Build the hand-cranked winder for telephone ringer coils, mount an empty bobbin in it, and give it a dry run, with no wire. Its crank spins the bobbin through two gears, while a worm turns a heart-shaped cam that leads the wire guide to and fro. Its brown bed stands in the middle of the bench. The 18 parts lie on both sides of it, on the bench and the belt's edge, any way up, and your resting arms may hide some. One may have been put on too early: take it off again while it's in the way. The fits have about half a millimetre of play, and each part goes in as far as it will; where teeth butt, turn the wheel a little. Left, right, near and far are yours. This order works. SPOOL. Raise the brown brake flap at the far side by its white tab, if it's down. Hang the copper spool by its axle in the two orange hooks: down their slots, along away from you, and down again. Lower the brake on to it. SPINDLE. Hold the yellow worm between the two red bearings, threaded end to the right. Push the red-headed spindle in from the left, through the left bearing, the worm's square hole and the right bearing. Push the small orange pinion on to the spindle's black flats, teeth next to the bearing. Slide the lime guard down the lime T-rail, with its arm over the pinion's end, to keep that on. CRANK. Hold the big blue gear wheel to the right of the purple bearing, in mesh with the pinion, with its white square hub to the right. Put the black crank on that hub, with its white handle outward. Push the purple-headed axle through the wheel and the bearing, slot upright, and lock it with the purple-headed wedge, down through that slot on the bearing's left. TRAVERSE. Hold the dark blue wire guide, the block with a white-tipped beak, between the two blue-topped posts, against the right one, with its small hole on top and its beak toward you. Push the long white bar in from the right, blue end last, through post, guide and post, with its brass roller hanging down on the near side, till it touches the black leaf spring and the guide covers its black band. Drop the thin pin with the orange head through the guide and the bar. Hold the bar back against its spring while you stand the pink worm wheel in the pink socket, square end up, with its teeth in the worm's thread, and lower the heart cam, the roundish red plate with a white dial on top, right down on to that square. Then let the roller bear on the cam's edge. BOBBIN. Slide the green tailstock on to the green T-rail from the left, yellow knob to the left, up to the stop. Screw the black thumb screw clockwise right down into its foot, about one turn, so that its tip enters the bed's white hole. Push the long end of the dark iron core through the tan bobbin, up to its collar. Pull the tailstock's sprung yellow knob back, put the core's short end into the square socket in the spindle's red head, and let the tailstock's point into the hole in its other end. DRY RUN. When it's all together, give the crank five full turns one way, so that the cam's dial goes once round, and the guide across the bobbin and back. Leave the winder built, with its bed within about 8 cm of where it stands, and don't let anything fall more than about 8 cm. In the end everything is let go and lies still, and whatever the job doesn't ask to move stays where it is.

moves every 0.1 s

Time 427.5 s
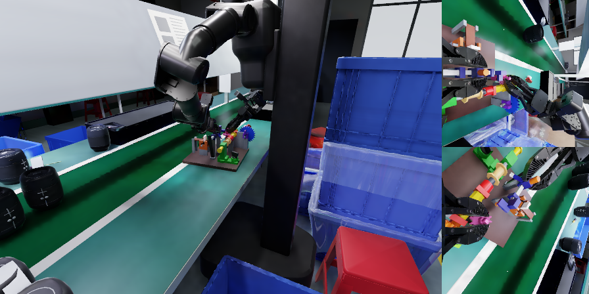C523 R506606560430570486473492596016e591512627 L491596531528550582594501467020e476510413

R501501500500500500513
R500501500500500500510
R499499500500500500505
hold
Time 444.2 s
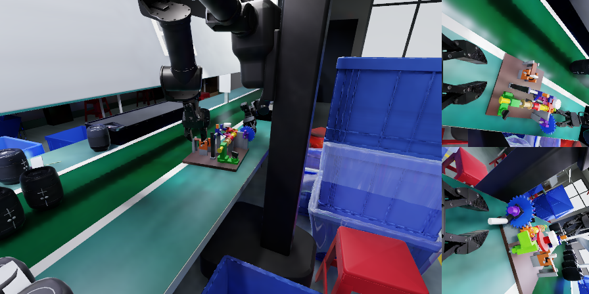C523 R540623585485537408412537530041e575530619 L472590481500582558600500500038e476462403

L501503496
L501501498
L501501498
L501501498
L501501498
L501501498
hold
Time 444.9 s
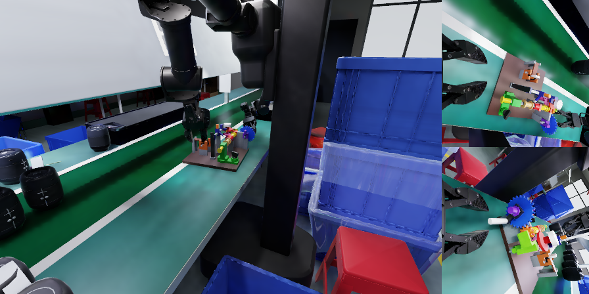C523 R540623585485537408412537530041e575530619 L472590480500582557600500500038e476462403

hold
hold
hold
R498499496500500499489
R496499491500500499489
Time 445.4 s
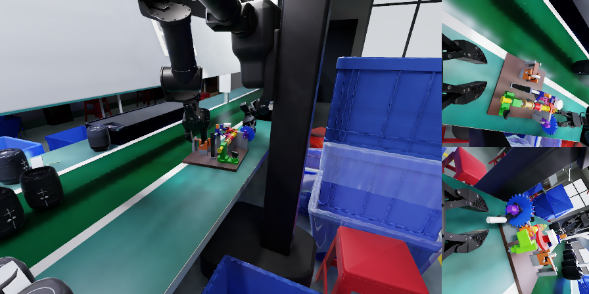C523 R539622584484537409412537530036e575529620 L472590480500582557600499500038e476462403

R497499486499499499492
R497500482
R496500481
R497500481
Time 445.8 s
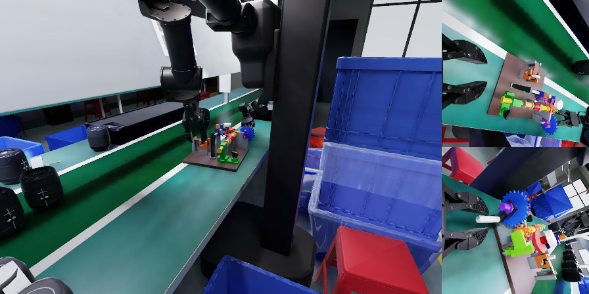C523 R536622577485537408412537529031e576528621 L472590480500582557600499500038e476462403

R499500486
R500500490
R502500495
R503500498
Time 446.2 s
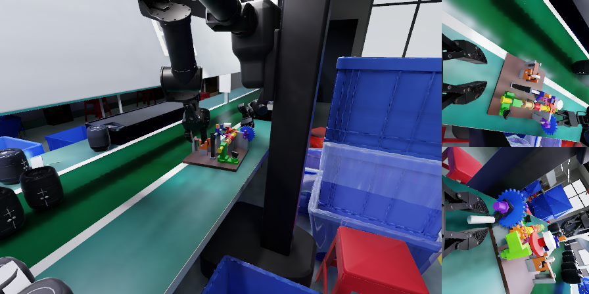C523 R535622574485536408412537529031e577527621 L472590480500582557600499500038e476462403

R503501500
R503501500
R503501500
R503501500
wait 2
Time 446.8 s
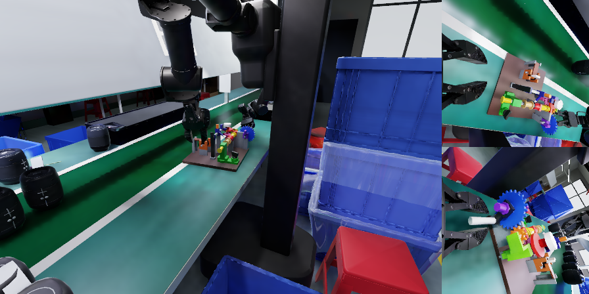C523 R536622574485536408412538529031e577527622 L472590480500582557600499500038e476462403

R500500500500500500494
R500500500500500500494
R500500500500500500487
R500500500500500500487
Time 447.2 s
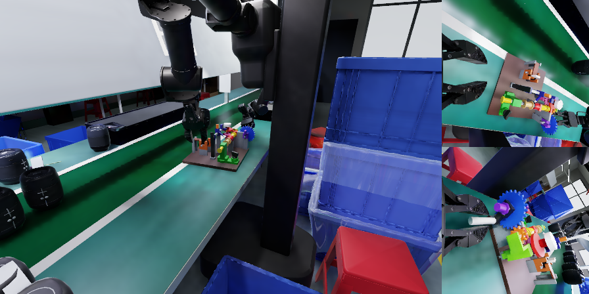C523 R536622574485536408412538529021e577527622 L472590480500582557600499500038e476462403

R500500500500500500487
R500500500500500500489
R500500500500500500491
R500500500500500500494
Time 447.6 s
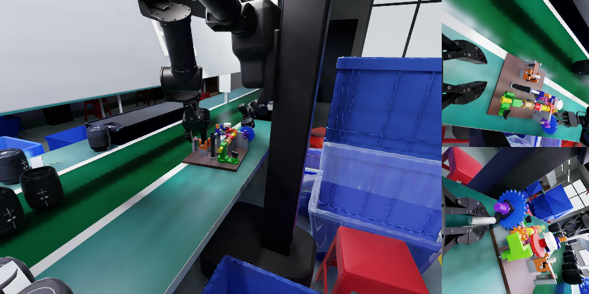C523 R536622574485536408412538529016e577527622 L472590480500582557600499500038e476462403

R500500500500500500494
R500500500500500500504
hold
hold
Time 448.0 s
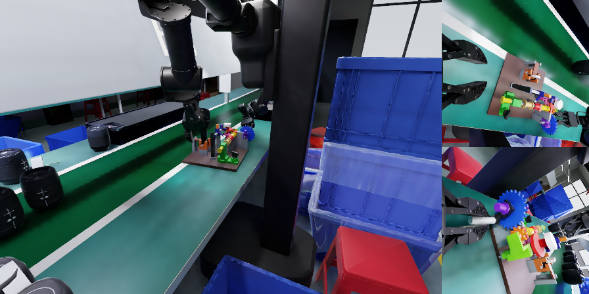C523 R536622574485536408412538529016e577527622 L472590480500582557600499500038e476462403

hold
R497499500
R495499501
R490495502
R486492504
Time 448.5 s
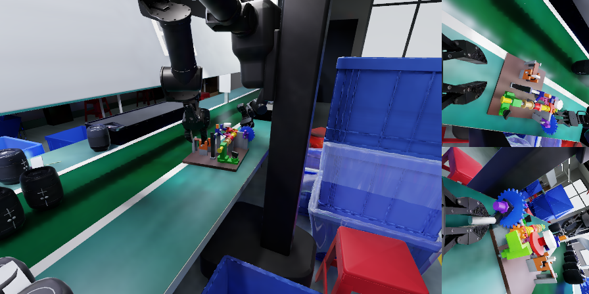C523 R535621574486537408412539529016e577526623 L472590480500582557600499500038e476462403

R484487504
R485485504
R488482502
R491481501
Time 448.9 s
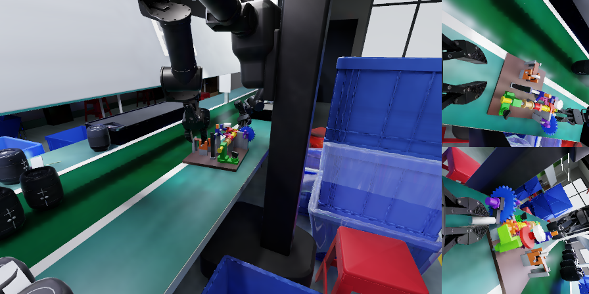C523 R530616576485537408412538530016e578521627 L472590480500582557600499500038e476462403

R494480500
R497480498
R501480497
R503480496
